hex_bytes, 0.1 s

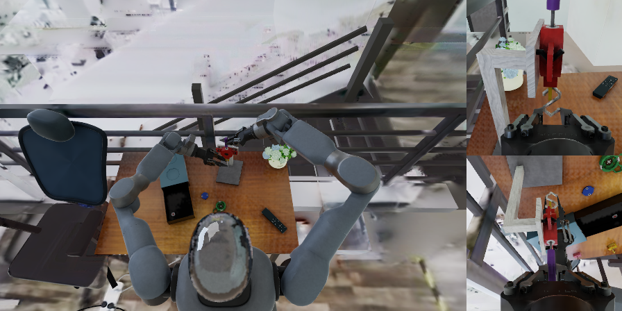R -39 930 684, -71 68 19, -27 -2 -96, 12. L -52 1106 679, 86 50 -11, -12 -2 -99, 27. Camera 1268, -1 84 55, 100 1 0

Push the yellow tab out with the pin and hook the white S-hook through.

8077FD7FD800800800FFF7F17F880B800800800FFF
